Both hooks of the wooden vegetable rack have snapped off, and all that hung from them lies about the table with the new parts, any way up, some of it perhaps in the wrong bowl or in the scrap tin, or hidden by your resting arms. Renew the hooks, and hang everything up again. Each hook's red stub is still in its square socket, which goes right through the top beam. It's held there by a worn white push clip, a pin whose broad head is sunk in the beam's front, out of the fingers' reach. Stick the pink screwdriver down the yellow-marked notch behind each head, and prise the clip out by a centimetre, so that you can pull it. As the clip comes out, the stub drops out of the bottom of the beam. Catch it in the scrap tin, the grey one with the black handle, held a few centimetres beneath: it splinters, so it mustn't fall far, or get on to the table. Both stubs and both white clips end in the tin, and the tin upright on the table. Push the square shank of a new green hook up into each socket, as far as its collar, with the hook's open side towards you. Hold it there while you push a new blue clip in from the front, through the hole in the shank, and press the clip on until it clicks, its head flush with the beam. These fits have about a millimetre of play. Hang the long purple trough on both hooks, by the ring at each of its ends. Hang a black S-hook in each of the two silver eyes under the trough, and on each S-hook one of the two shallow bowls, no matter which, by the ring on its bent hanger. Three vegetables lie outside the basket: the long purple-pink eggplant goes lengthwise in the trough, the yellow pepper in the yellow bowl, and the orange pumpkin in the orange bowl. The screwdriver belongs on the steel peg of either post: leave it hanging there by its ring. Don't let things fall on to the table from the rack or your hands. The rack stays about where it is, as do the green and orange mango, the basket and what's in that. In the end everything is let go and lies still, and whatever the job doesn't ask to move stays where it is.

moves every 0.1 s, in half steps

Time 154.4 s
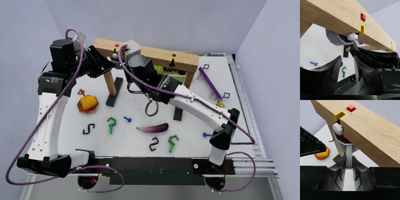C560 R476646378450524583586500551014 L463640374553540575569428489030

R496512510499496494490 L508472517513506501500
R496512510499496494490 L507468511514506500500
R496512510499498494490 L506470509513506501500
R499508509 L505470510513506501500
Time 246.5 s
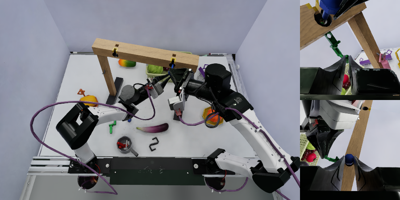C560 R519638360416526547474404508021 L526657374584461538554552434009

hold
L501490498
L501480498
L501480498
L503486499
hold
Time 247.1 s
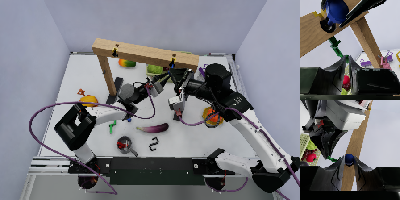C560 R519638360416526547474404508021 L526654374583460538555552435009

L504502500
L504504500
L503504499
L504504500
L503504499
L503504499
L504506500
L504506500
L503506499
L504506500
L503500499
L503496502
L503488499
L504484498
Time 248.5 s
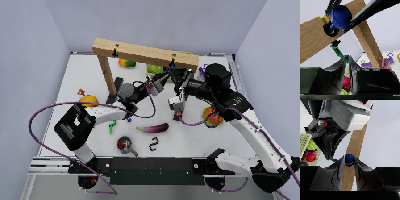C560 R519638360416526547474404508021 L526652374583460538555552435009

L503492499
L503498499
L504502500
L504504500
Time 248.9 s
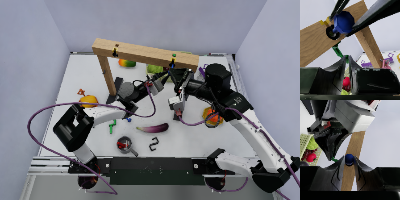C560 R519638360416526547474404508021 L526651374583460538555552435009

L504504500
L504504500
L504504500
L504504500
L504504500
L504504500
L503502499
L503502499
L503502499
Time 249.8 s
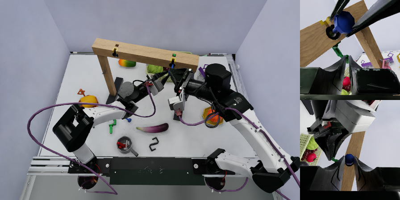C560 R519638360416526547474404508021 L526651374583460538555552435009

L503502499
L503500499
L503498499
hold
hold
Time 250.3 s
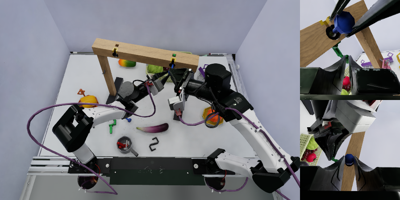C560 R519638360416526547474404508021 L526651374584461538555552434009

hold
hold
hold
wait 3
R499500502
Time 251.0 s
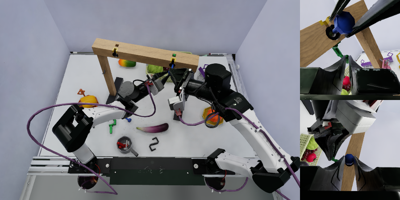C560 R519638360416526547474404508021 L526651374584461538554552434009

R496502502 L500502500
R496502502
R498500503
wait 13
R500496504
R501496510
R502498515
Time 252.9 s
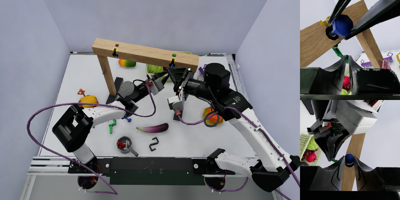C560 R519639361416527547474404509021 L526651374584461538554552434009

R503498518
R503496514
R502496508
hold
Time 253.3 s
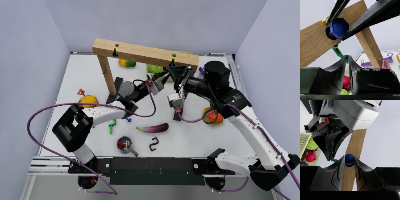C560 R519638363416527547475404509021 L526651374584461538554552434009

hold
hold
hold
R501498506
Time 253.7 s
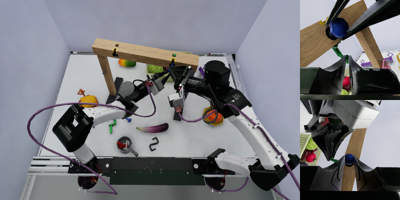C560 R519638363416526547474404509021 L526651374584461538554552434009

R501498510
R502498515
R504498517
R503498514
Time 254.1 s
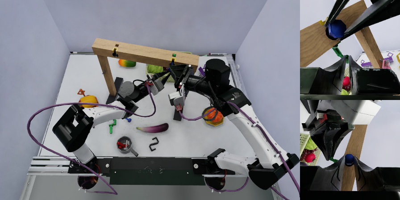C560 R520638365415526546475404509021 L526651374584461538554552434009

R504500512
R503500511
R503500511
R503500511503506499490
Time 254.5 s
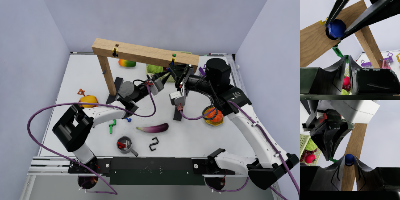C560 R520638365415526545475404509021 L526651374584461538555552434009

R501500513503506499490
R501500513504506498490
R503500511503506499490
R503500511503506499490
R503500511503506499490
R503500511503506499490
R503500511503506499490
R503500511503506499490
R503500511
R503500511503506499490
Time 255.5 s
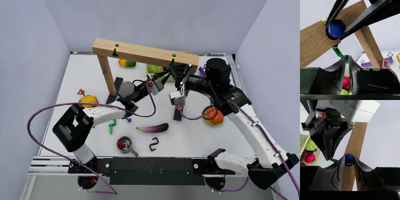C560 R520638366415526546475404508021 L526651374584461538555552434009

R504500509
R504500505
R503500502501502498490
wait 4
R502500501500502500514
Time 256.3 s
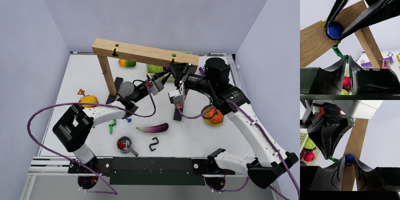C560 R520638367416526548475404508021 L526651374584461538555552434009

R500500500500500500510
R499500490500502500509
R499502478
R495502466
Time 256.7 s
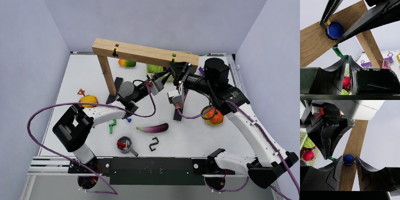C560 R520638367417526550474404507031 L526651374584461538555552434009

R495504455
R495508455494498501500
R498512451492492502500
R499514452489490503500
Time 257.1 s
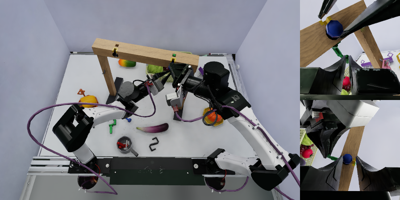C560 R520637365419525553474404505031 L526651374584461538555552434009

R499512450489488503500
R499514457489488503500
R499514468489488503500
R497516479489488503500
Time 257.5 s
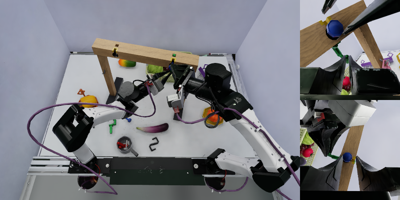C560 R521636363419524554474404505031 L526651374584461538555552434009

R498516485489488503500
R495516485489486503500
R495516485489486503500
R492516483490486501500
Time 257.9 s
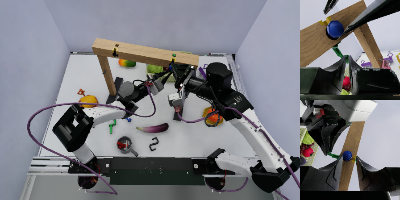C560 R522636364419524554475403505031 L526651374584461538555552434009

R489516479490486501500
R488514478490486501500
R489514476492486502500
R489514476492486502500
R489514476492486502500
R489514476490486501500
R489514476490486501500
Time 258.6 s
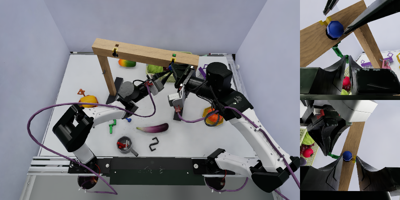C560 R522636364419524553475403505031 L526651374584461538555552434009

R489514479490488501500
R491514480490490501500
R493514481490490501500
R493514481490490501500
R493514481490490501500
R493514481490490501500
R493514481490490501500
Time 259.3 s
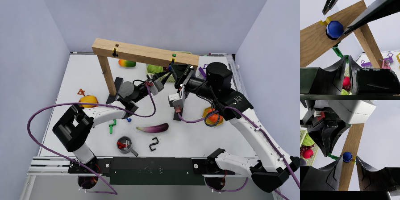C560 R521636363418524552475403505031 L526651374584461538555552434009

R495514482491492499500
R497514486493494500500
R499510490496496500500
R501508494
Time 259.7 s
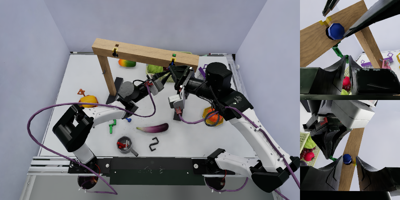C560 R520637362416525549475403506031 L526651374584461538555552434009

R503508495
R503508495
R503508495
R503508495
R503508495
R503508495
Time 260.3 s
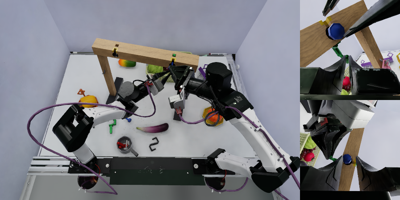C560 R520637362416525548475403506031 L526651374584461538555552434009

R503508495
R502506497
R501506498
R500504500
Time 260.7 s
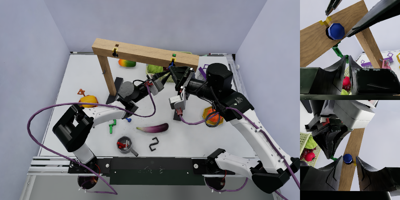C560 R520638361416525548475403507031 L526651374584461538555552434009

R500504500
R500504500
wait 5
R499502502498500499470
R499502502498500499470
R499500502500500500482
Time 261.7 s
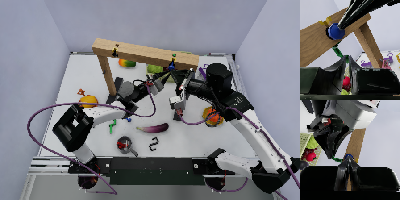C560 R521638361416526548475404508000 L526651374584461538555552434009

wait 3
R502498508
R503498514500502500500
R506498520500504500500
R506498525503506499500
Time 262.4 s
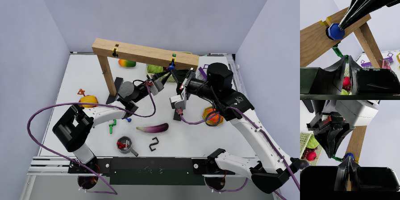C560 R521638362416526548475404508000 L526651374584461538555552434009

R508498529503508499500
R511498535504510498500
R512498541504512498500
R515498547504514498500
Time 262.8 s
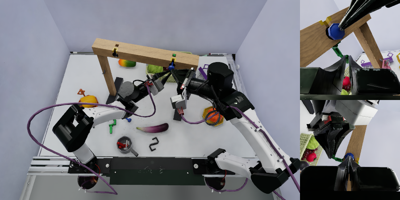C560 R521638362415526547475403508000 L526651374584461538555552434009

R519496552507518497500
R523492554507520497500
R523492554508520495500
R520492550508518495500
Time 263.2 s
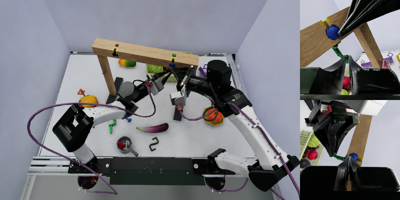C560 R522641366417528549474404511000 L526651374584461538555552434009

R518486539509514496500
R519478533511514497500
R519478533511516497500
R519478533511516497500
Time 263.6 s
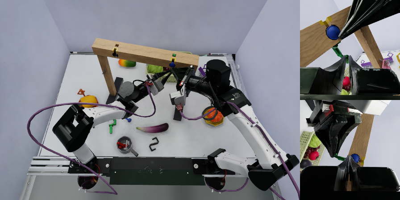C560 R522641366417528549474404512000 L526651374584461538555552434009

R518478535511516497500
R518478535511516497500
R515478528510512499500
R510478522510508499500
R507478516509504501500
R501478510509502501500
R498478503509498501500
R494476499506496501500
R494478494506498501500
R493478489506498501500
R493478481506500501500
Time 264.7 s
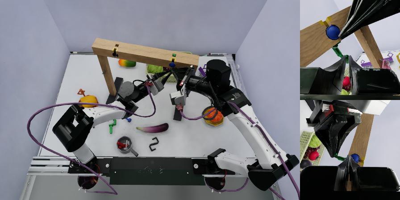C560 R522641366417528548474404512000 L526651374584461538555552434009

R495478478506500501500
R494478472506500501500
R497482475
R496488476
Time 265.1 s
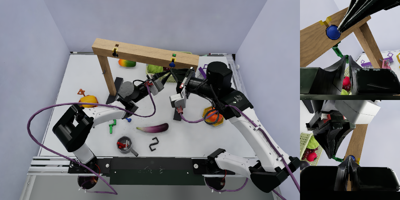C560 R521639363416526548475404509000 L526651374584461538555552434009

R496494481
R496498481501502498500
R497500486
R499502490
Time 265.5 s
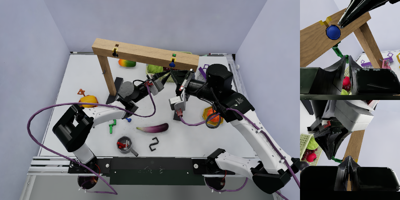C560 R520638360416525547475403508000 L526651374584461538555552434009

R499502494
R499504497
hold
hold
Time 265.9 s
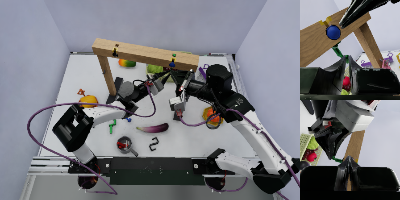C560 R520638360416526548475404508000 L526651374584461538555552434009

hold
hold
hold
hold
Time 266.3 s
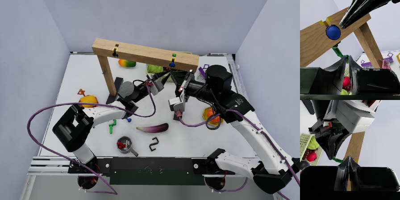C560 R520638359416526548475404508000 L526651374584461538555552434009

hold
hold
hold
hold
L500500500500500500531
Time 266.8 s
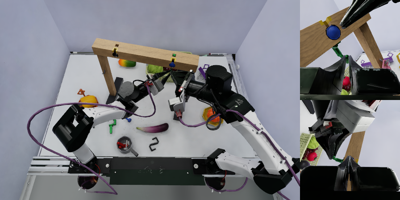C560 R520638359417526549475404508000 L526651374583460538555552434010

L500500500500500500531
L478518491497500501526
L460550484492502505500
L466562486490504508500
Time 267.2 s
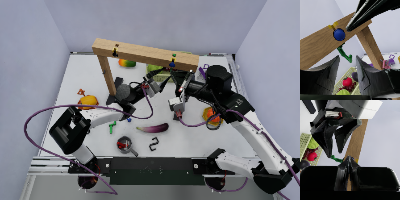C560 R520638359417526549475404508000 L522649372582457539557552437038

L466568498480496509500
L472568504469492509500
L463584498456486510500
L456596498443480512500
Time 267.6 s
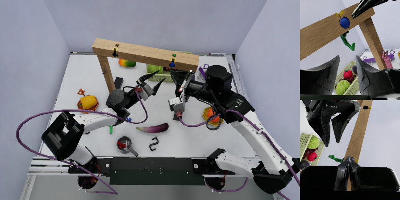C560 R520638359417526549475404508000 L514653370579459547562547437038

L454608497437476515500
L455622496431474516500
L459634493430474518500
L458644492426474520500
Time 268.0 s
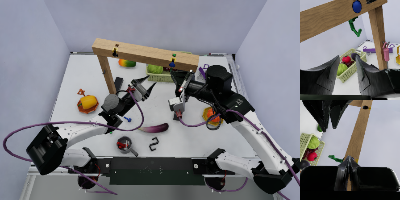C560 R520638359417526549475404508000 L505658368571471564571533437038

L454650490426472520500
L451652484426472520500
L448652477426472520500
L446654473427470518500
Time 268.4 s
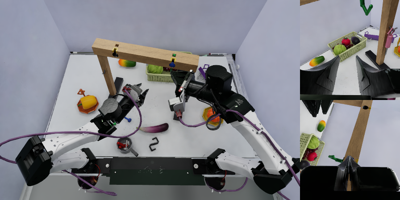C560 R520638359417526549475404508000 L496667365561490579579518441038

L442652468429470519500
L440656465429470519500
L456634472443478519500
L453632470445478520500
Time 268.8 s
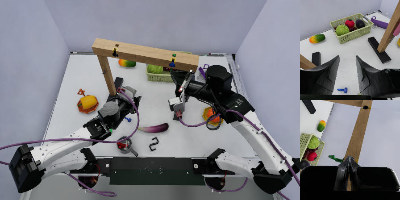C560 R520638359417526549475404508000 L488677361549509587586506450038

L451634465443476519500
L460620466452482517500
L453618459450480516500
L446618454450476516500
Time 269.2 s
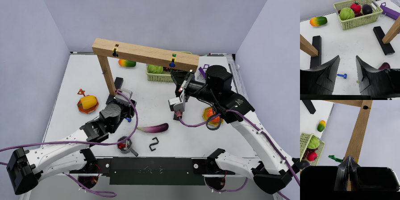C560 R520638359417526549475404508000 L481685358540524589591500459038

L454608460454480516500
L449612454453478518500
L441614451451474519500
L449602454456478517500
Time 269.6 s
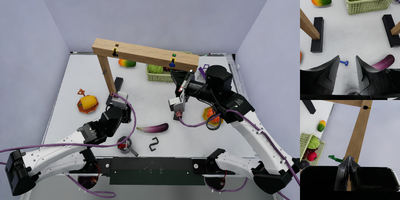C560 R520638359417526549475404508000 L475694353530538587595495469038

L442600449454476516500
L436600444453474515500
L445588449458476514500
L439590443457474516500
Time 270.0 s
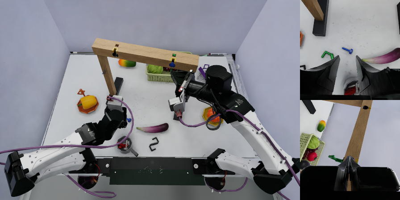C560 R520638359417526549475404508000 L469702348521551583598492481038

L435592438454472516500
L441582444459476517500
L433584437458474518500
L433582434458472518500
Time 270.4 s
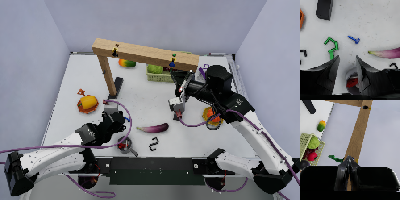C560 R520638359417526549475404508000 L463709343511563577599491493038

L437574439461476518500
L438576440462478519500
L442572445462480519500
L446574447462482519500
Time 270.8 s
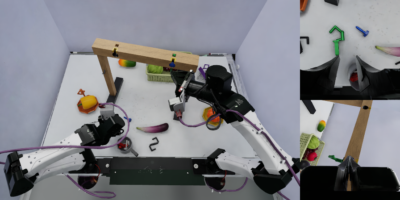C560 R520638359417526549475404508000 L458714338505570572599490503038

L453566451467486519500
L457564463471490520500
L460560473476492520500
L462558481477494521500
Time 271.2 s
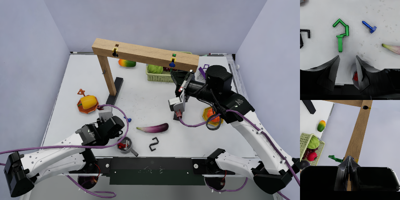C560 R520638359417526549475404508000 L455718336500574568599492508038

L467554484479496518500
L472550487480498516500
L475550487482500517500
L478546486482502517500
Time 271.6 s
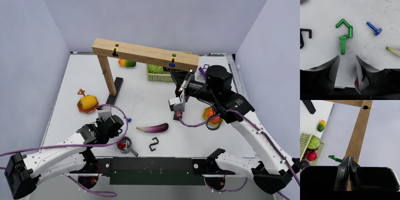C560 R520638359417526549475404508000 L454721338498574567599492512038

L478544482482504517500
L479538480483504515500
L479536477483504515500
L479534477482502514500
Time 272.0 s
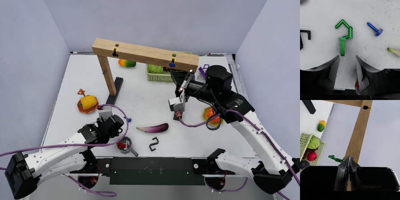C560 R520638359417526549475404508000 L454722338498574567599493511038

L479534477482502514500
L477534476482502514500
L480532476483502515500
L478532475483502515500
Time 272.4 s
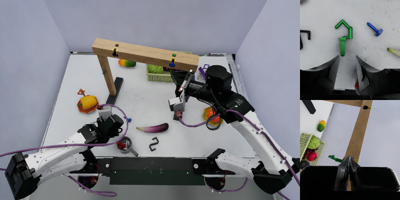C560 R520638359417526549475404508000 L454722338498574567599493511038

L478532475483502515500
L477532476483502515500
L478532475483502515500
L478532475483502515500
L478532475483502515500
L477532476483500515500
L477532476483500515500
L480532476483502515500
L480530476484502514500
L480528476484502514500
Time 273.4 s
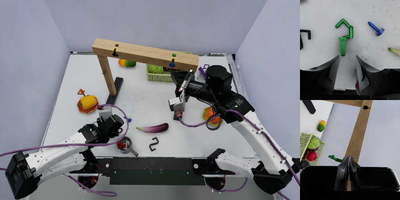C560 R520638359417526549475404508000 L454723338497575566599494511038

L479528477484500514500
L481526478484502514500
L481526478484502514500
L482526477484502514500
L481526478485502512500
L481526478485502512500
L481526478485502512500
L481524478485500512500
L481524478487500513500
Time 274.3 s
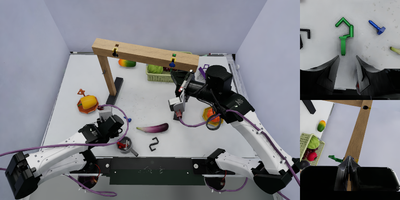C560 R520638359417526549475404508000 L453723338497576565599495510038

L481522481487500513500
L485520483488500511500
L483518485489500510500
L486516484489500510500
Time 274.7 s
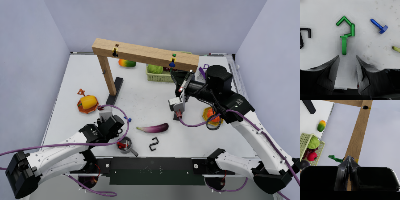C560 R520638359417526549475404508000 L453724337496577564599496510038

L486516484490500508500
L486516484490500508500
L486516484490500508500
L486516484490500508500
L486516484490500508500
L486516484492500509500
L486516484492500509500
L487514487492500509500
L489512491493498507500
